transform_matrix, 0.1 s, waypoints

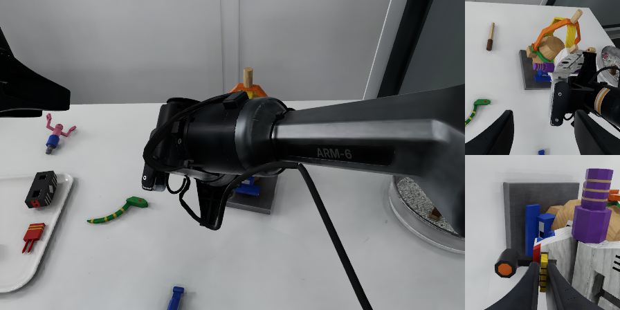R 364 -12 126, 63 -17 -76, 74 -19 65, 4. L 286 177 303, 57 -56 -60, -41 -83 39, 49. Camera -2 -21 470, 76 1 -65, 0 -100 -1
right matrix: 0.257 0.735 0.627 0.364 0.966 -0.189 -0.175 -0.012 -0.010 0.651 -0.759 0.126; gripper: 0.004
left matrix: 0.716 -0.406 0.568 0.286 -0.020 -0.825 -0.564 0.177 0.698 0.392 -0.599 0.303; gripper: 0.049

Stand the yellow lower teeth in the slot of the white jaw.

right matrix: 0.258 0.735 0.627 0.364 0.966 -0.189 -0.176 -0.012 -0.011 0.651 -0.759 0.124; gripper: 0.000
left matrix: 0.713 -0.412 0.567 0.286 -0.029 -0.825 -0.564 0.176 0.701 0.386 -0.600 0.303; gripper: 0.050
